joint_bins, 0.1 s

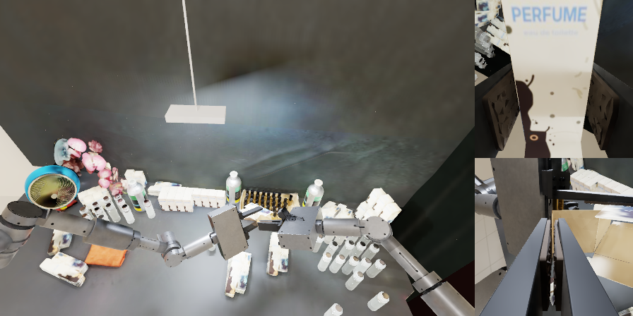R joints 98 -92 -99 -94 74 53 -41, 462 -84 306, 30 83 -47, 81 -48 -32, 1. L joints 39 91 6 -57 95 50 69, 525 -81 266, 50 -87 1, 49 29 82, 36. Torso joints 11. Base. Camera 83 0 912, 75 0 -66, 1 -100 1

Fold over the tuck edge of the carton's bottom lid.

131 129 129 134 135 132 123 0 128 128 128 128 128 128 128 108 128 128 128 128
